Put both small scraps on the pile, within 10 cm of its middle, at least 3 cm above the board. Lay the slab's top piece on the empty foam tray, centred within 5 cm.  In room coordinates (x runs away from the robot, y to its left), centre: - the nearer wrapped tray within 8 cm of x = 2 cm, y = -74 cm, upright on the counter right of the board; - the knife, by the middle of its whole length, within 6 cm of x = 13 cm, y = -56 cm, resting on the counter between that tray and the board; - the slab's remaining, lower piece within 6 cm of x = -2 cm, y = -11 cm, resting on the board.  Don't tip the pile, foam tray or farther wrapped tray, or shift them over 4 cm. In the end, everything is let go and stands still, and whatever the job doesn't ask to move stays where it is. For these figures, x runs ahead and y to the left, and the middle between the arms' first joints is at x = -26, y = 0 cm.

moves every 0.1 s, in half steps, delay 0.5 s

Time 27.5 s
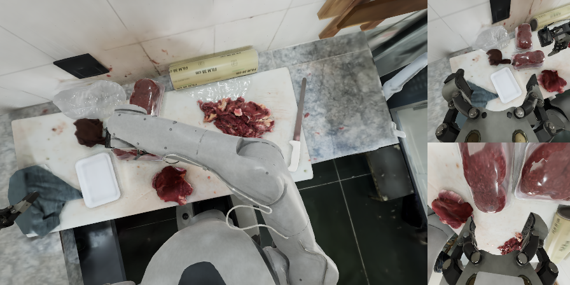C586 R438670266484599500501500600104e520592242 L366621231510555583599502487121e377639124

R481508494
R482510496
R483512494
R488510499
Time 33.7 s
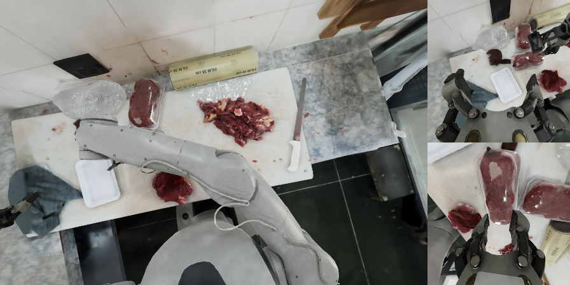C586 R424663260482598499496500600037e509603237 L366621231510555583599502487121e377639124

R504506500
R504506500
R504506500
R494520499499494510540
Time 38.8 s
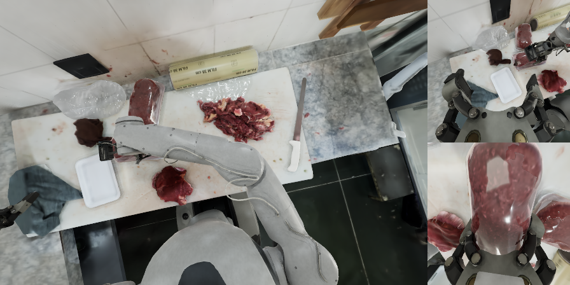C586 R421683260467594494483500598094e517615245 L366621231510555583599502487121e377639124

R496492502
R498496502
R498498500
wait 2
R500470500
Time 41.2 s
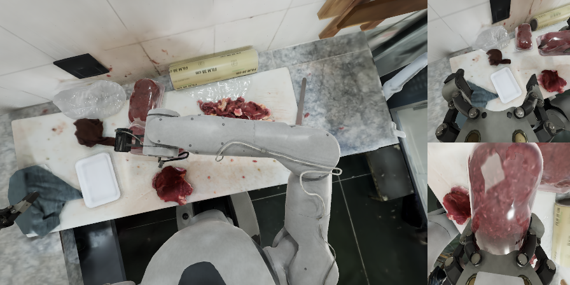C586 R451659263466594503507500600094e550598253 L366621231510555583599502487121e377639124

R577502511500516500490
R577502511500516498490
R577500511500516498490
R575500513500516500490
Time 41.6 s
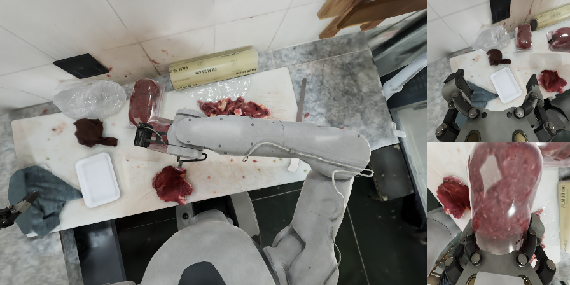C586 R466659265466594506518500598094e564598252 L366621231510555583599502487121e377639124

R575502513500518500490
R577502511500518500490
R575502509500516500490
R575502511500516500490e559502461
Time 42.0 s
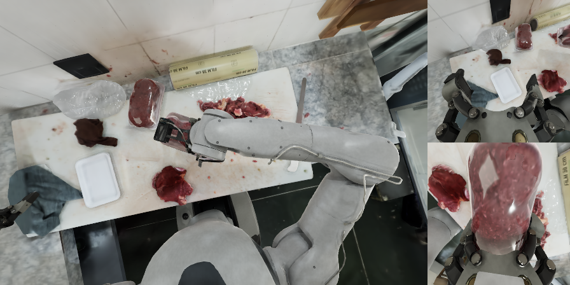C586 R480658267467594509528500596094e578598249 L366621231510555583599502487121e377639124

R577500511500516498490e558502457
R575498511502516498490
R575500509500516500490
R576502507500518500490
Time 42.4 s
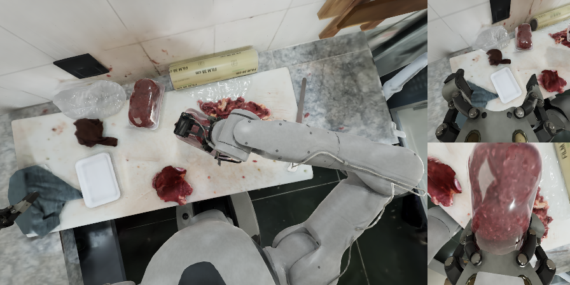C586 R495658269468594513538500592094e591600243 L366621231510555583599502487121e377639124

R575502509500518500490
R573502509500516500490
R575502509500516500490
R574502507500516500490
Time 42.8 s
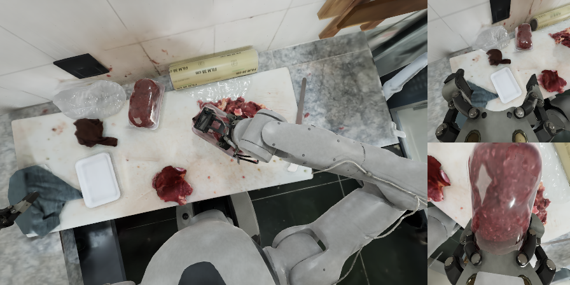C586 R509658271470594517548500588094e602601235 L366621231510555583599502487121e377639124

R574502507500516500490
R573502509500516500490
R573502509500516502490
R574502507500518502490
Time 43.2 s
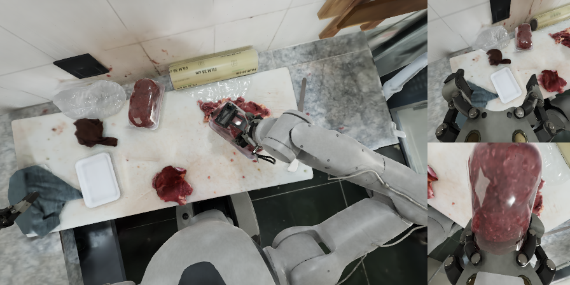C586 R524657273472594520558500582094e611606226 L366621231510555583599502487121e377639124

R576502507498518500490
R572500507498516500490
R573500511500516500490
R573500511502518500490
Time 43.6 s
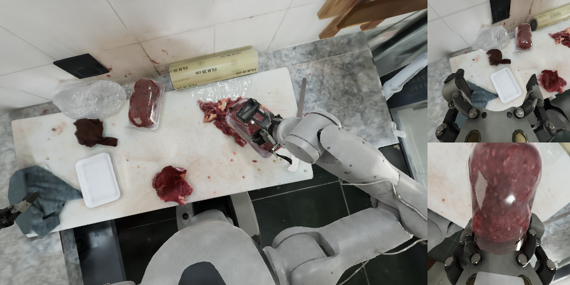C586 R539657274474594523566499575094e618611217 L366621231510555583599502487121e377639124

R573500509500518500490
R574498507500516502490
R573498509500516502490
R576506507498518500490
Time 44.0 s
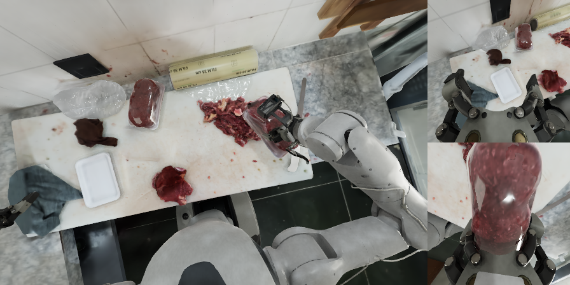C586 R553657276477594525574500567094e622616208 L366621231510555583599502487121e377639124

R574510503498516498490
R576506505498516498490
R574502505498518500490
R576504505498518500490
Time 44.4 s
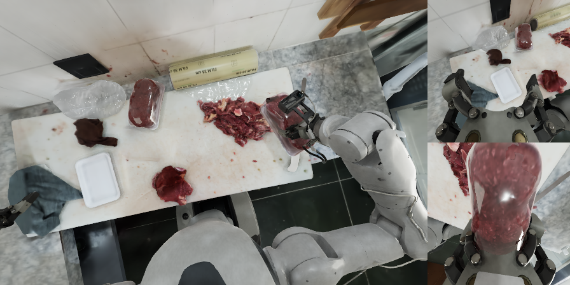C586 R568656278479593529581500559094e624620200 L366621231510555583599502487121e377639124

R576504505498516500490
R576502507498516500490
R574502507500516500490
R576502505500516498490
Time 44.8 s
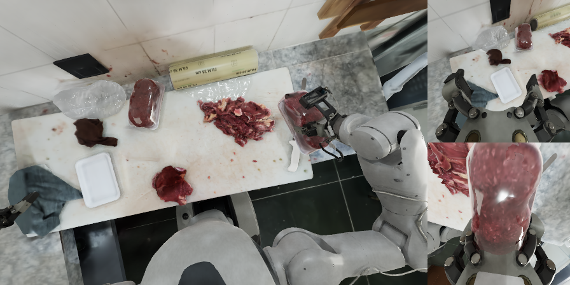C586 R582656280483594531587500549094e625620194 L366621231510555583599502487121e377639124

R574502505498518498490
R574502507498518500490e501482490
R574502507498516500490e501480492
R576504503498516500490
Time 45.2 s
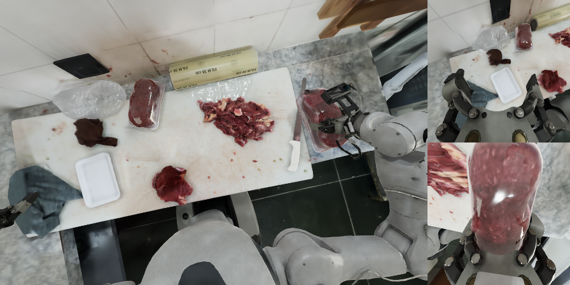C586 R597656281486594532592500539094e626619190 L366621231510555583599502487121e377639124

R574504505498516500490
R576502507500516500490
R572502507500516500490
R570502506500518500490e499482508
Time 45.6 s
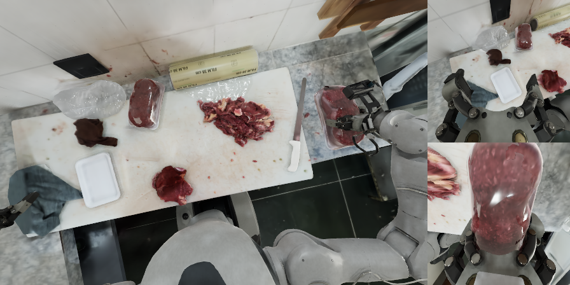C586 R611656283490594534596500529094e626618188 L366621231510555583599502487121e377639124

R569504508498518500490e499480510
R570508504496518498490
R566520506498518498490
R564526508500518500490
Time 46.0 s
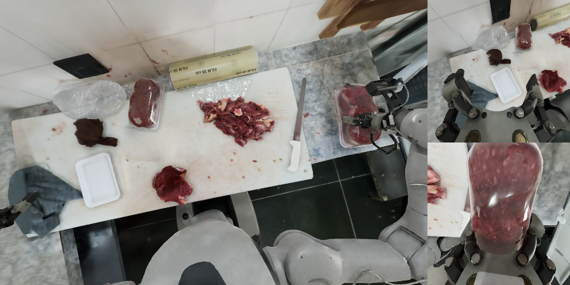C586 R627656284493594534598500518094e626616188 L366621231510555583599502487121e377639124

R554546505498512500490
R544560501
R526572499
R517576496
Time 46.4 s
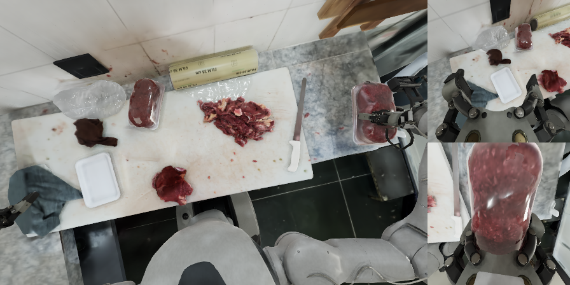C586 R641656286498594535600500504094e626614190 L366621231510555583599502487121e377639124

R505578495e500488502
R503578492e500488504
R506572487494500499490
R504562486
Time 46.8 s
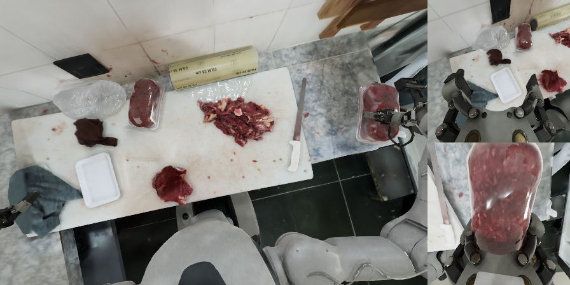C586 R651665288501593536600500498094e626615192 L366621231510555583599502487121e377639124

R503550492
R501532494
R501526494
R500526496
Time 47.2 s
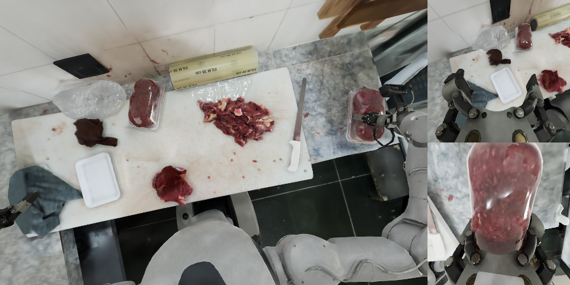C586 R652679289500593536600501498094e626614193 L366621231510555583599502487121e377639124

R501528494
R501524494
R503520494
R502518496
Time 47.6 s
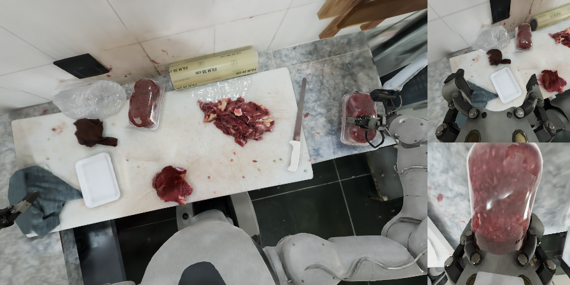C586 R652687288500594535600501498094e626614193 L366621231510555583599502487121e377639124

R500516496
R500516496
R501518494
R501514494498500498527
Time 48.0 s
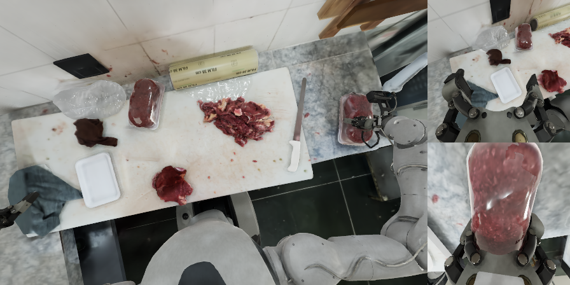C586 R652691288500594535600501498094e625614194 L366621231510555583599502487121e377639124

R501508494498500498527
R501504494498500500522
R503506492496500500506
R503506492
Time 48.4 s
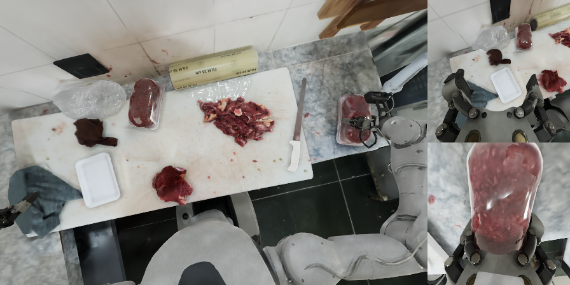C586 R652693288500594535600501498094e625615195 L366621231510555583599502487121e377639124

R501508494
R499508494
R499506494
R500504496
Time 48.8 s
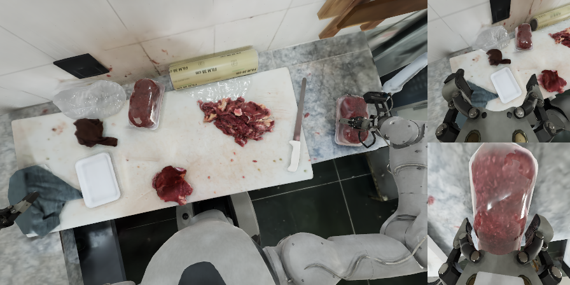C586 R652694288501593536600500498119e625615195 L366621231510555583599502487121e377639124

hold
hold
hold
hold
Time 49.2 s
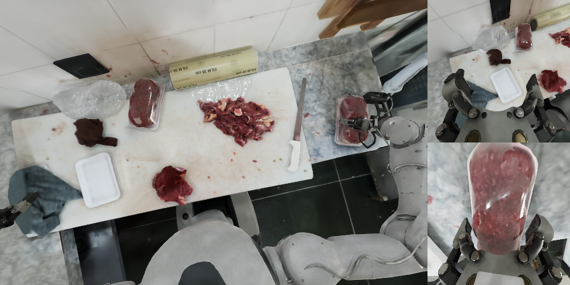C586 R652694288501594535600500498119e625615195 L366621231510555583599502487121e377639124

R500472500
R500442500
R496422503
R494422501
R481430494
R469436488
R454452478498502502460
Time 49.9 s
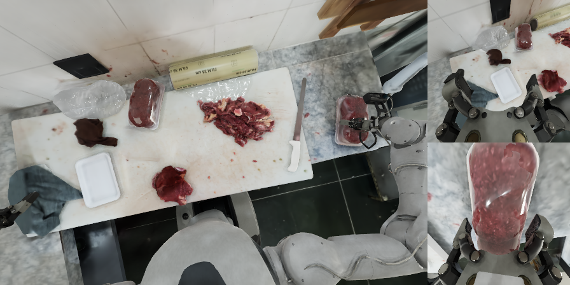C586 R652692287501594533600500498119e625614194 L366621231510555583599502487121e377639124

R445466471492504501460
R439484468490502501460
R437494468492502501471
R440500466492504501483e496470479
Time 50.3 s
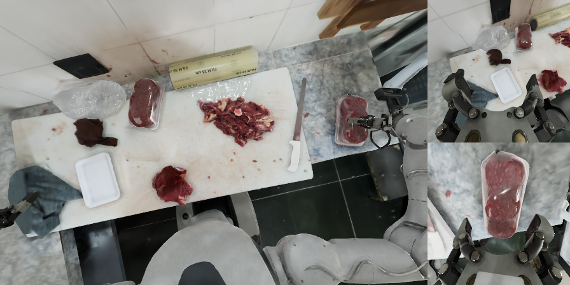C586 R649678285501594533600500498119e626612190 L366621231510555583599502487121e377639124

R440504466492502501494e496468481
R442506463490502499500
R440506464490502499500
R438504466492502501500
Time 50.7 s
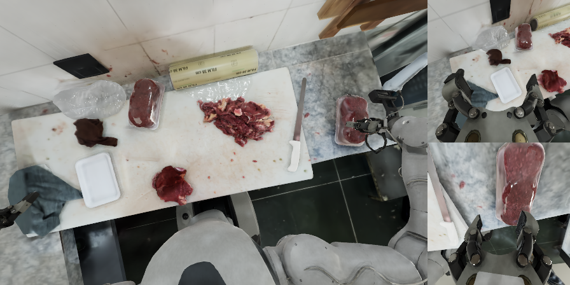C586 R638673279501596527600501495071e626610185 L366621231510555583599502487121e377639124

R438504466492502501500
R440504464492502501500e495472493
R438506466492502501500e494470497
R444508463490502499500
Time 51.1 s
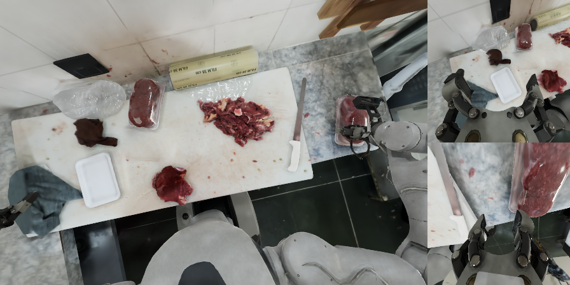C586 R626675272501598521600501492060e625605182 L366621231510555583599502487121e377639124

R440506464490502499500
R438506466490504499500
R435506468492502501500
R458504481e495480507
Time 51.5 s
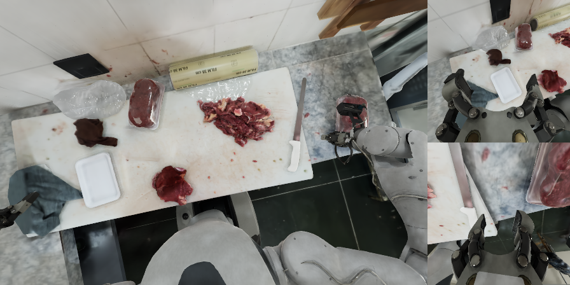C586 R613676266500599515599502490060e625603180 L366621231510555583599502487121e377639124

R466504484494500501500e495478511
R470506478490504499500
R462508477492502501500
R473504487
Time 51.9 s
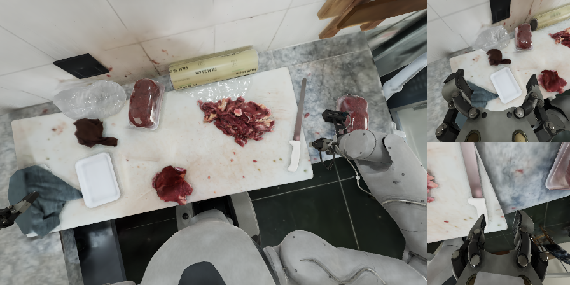C586 R601678258501600507599500486060e624601181 L366621231510555583599502487121e377639124

R481506492
R483510494e495482507
R481512492e495480509
R491508489
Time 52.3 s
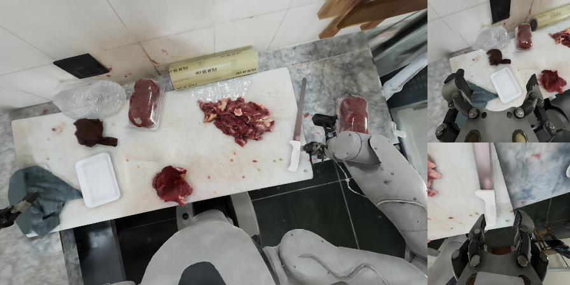C586 R594679254500600502599500485060e624598183 L366621231510555583599502487121e377639124

R491506493
R493504495
R491506493
R489506493
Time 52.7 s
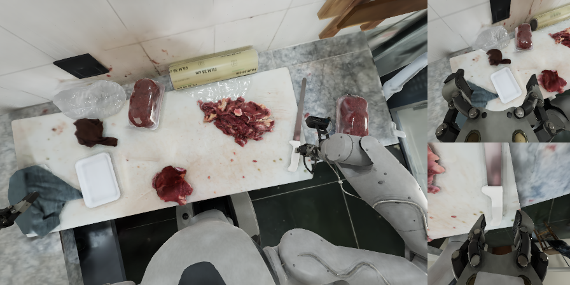C586 R589681253499600501599501485060e624598184 L366621231510555583599502487121e377639124

R491506495e497490508
R494504497e497488508
hold
hold
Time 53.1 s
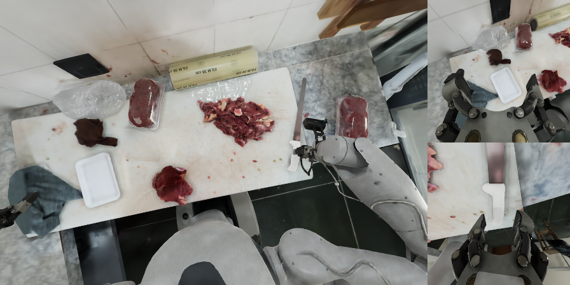C586 R588682251500600501599500485060e623596185 L366621231510555583599502487121e377639124

hold
hold
hold
hold
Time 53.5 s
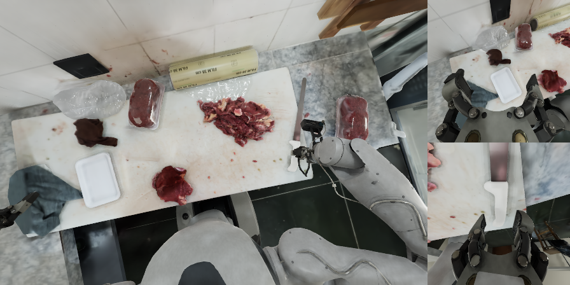C586 R586683250500600501599500485060e623595186 L366621231510555583599502487121e377639124

hold
R502514504498498500500
R501532506
R502540504
R500542498
R500532498
R500524498
R502512500498500500460
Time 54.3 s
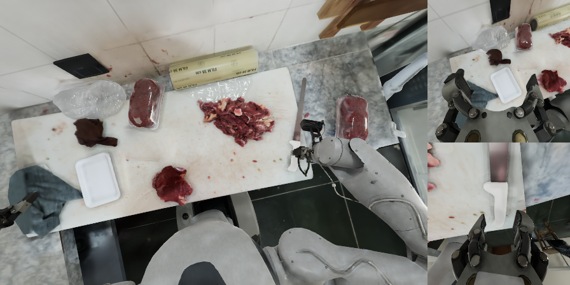C586 R587685251500600501599500486060e623596186 L366621231510555583599502487121e377639124

R500506500498500500460
R500502500500500500460
R500502500500500500469
R500502500500500500469
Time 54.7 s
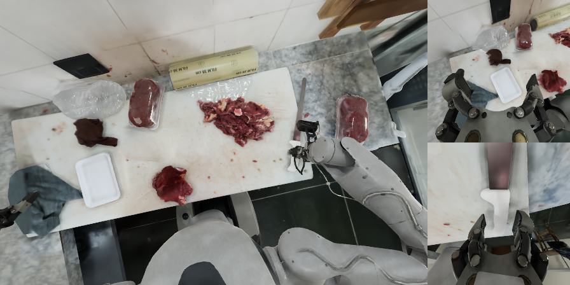C586 R587692251500600501599500486060e624598189 L366621231510555583599502487121e377639124

R500502500500500500469
R500490500
R500480500
R502452504
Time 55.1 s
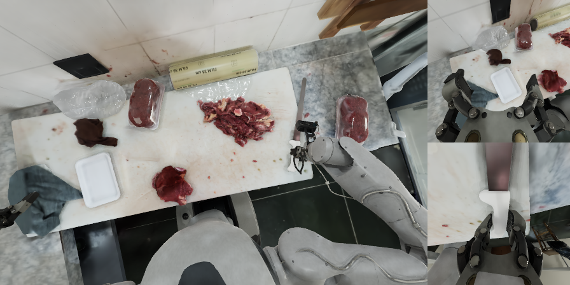C586 R587693251500600500599500486031e624599190 L366621231510555583599502487121e377639124

R502432504
R501454506
R501484506e497484496
Re496490502
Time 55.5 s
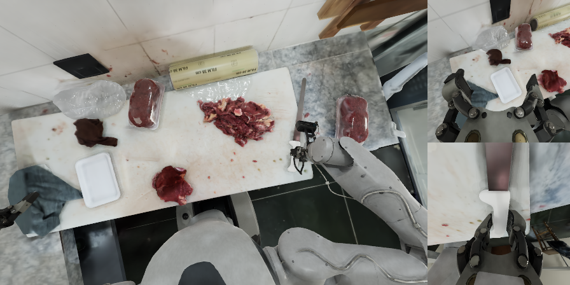C586 R587692251500600499599500486031e624598189 L366621231510555583599502487121e377639124

hold
hold
R525500513500492500490
R547502524500484500490
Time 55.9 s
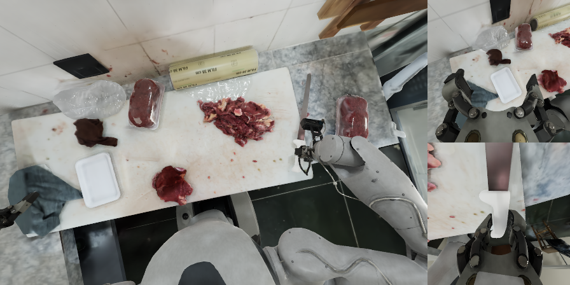C586 R587683251500600500599500486031e623596187 L366621231510555583599502487121e377639124

R561506530500484498490
R559508527500484498490
R557508527500484500490
R557508527500484500490
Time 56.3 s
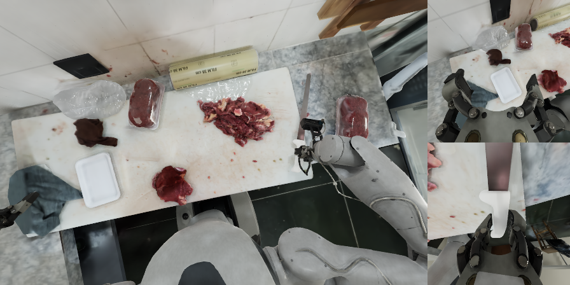C586 R587683252500600500599500488031e623595187 L366621231510555583599502487121e377639124

R557512527500484500490
R555514527498482500490e497500522
R553522525498478500490e499504524
R553526527500476500490
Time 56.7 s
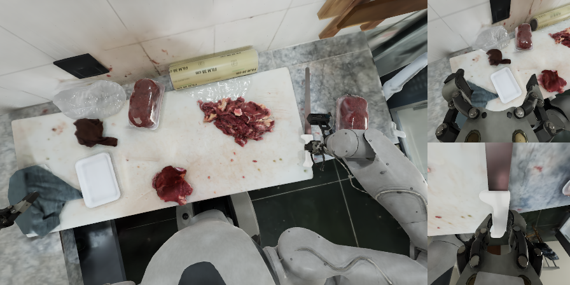C586 R598684258500600501600500502031e623594188 L366621231510555583599502487121e377639124

R528518516500488502490
R519526510
R519534510
R519534508
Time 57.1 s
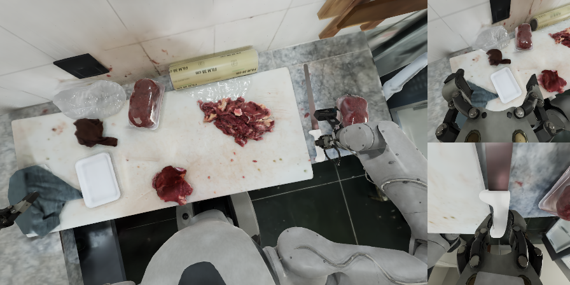C586 R610686263500600500599500517031e623595191 L366621231510555583599502487121e377639124

R510520503
R504518500
R502522500
R502524500
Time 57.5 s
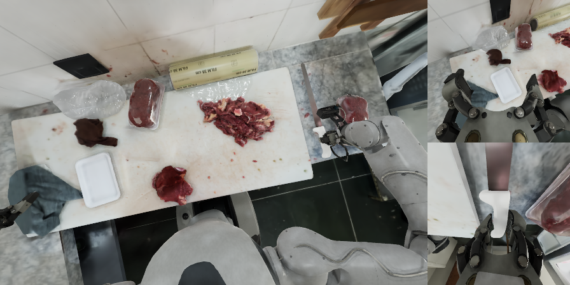C586 R617690267500600501597500525031e623598194 L366621231510555583599502487121e377639124

R502520500
R500516500
R500514500
R502514500
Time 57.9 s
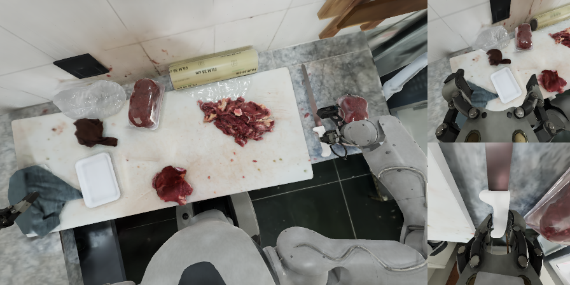C586 R619694268500600501597500525031e623601196 L366621231510555583599502487121e377639124

R502514500
R500512500
R500508500
hold
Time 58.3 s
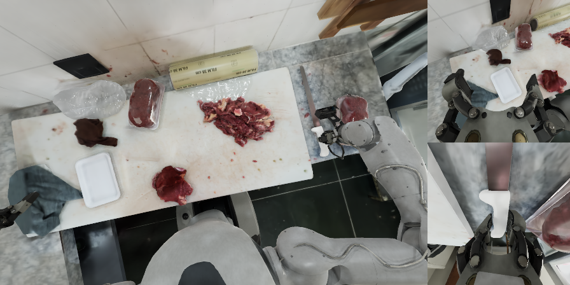C586 R619698268500600501597500525031e624602197 L366621231510555583599502487121e377639124

hold
hold
R500502498500500500525
R500502498500500500525
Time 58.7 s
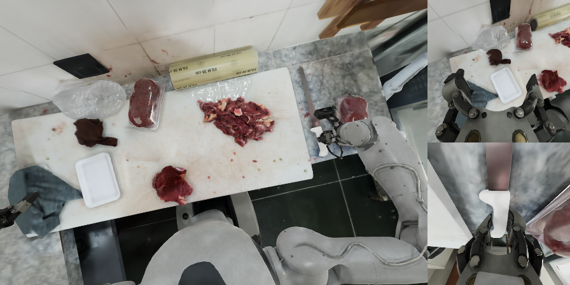C586 R619700268500600501597500525031e624603197 L366621231510555583599502487121e377639124

R500500498500500500521
R500500498500500500505
hold
hold
hold
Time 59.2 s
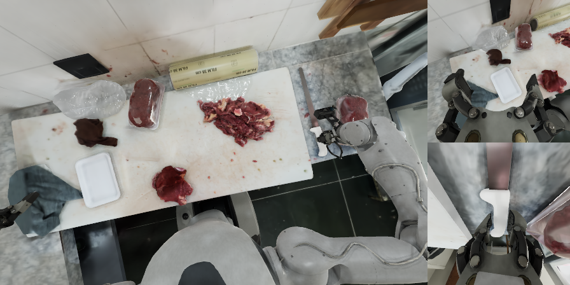C586 R619700268500600501597500525042e624603197 L366621231510555583599502487121e377639124

R498490500
R498480500
R500452504
R501430506
R503416508
R501412506
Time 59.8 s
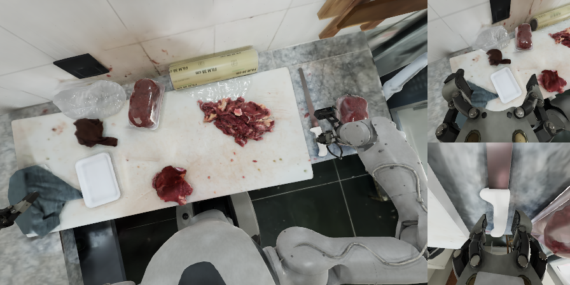C586 R619700268500600501597500525054e624603197 L366621231510555583599502487121e377639124

R501410506
R501410506e485450490
R501446506e486460496
R510480503
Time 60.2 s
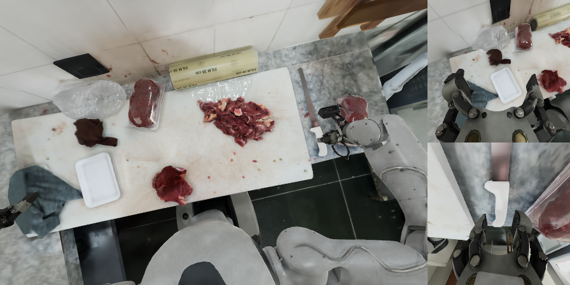C586 R619690267499600499597501525054e623599195 L366621231510555583599502487121e377639124

R502498500
hold
hold
hold
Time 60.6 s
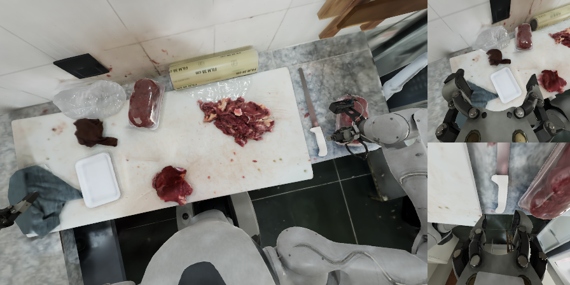C586 R618674268499600501597501525054e622593192 L366621231510555583599502487121e377639124

L521498509498508514500
L542498517495516528500
L556500521494520534500
L556504519494522534500
L560510517492524531500
L560514517492524529500
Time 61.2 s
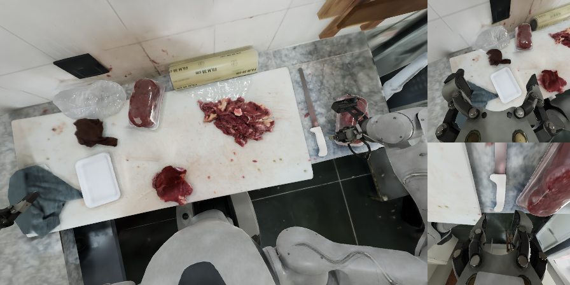C586 R619673268500600501597500525054e621591192 L367620232510555583599504486121e377639124

L562518518493526527500
L565522516493528527500
L565526512493528525500
L565530510491528523500
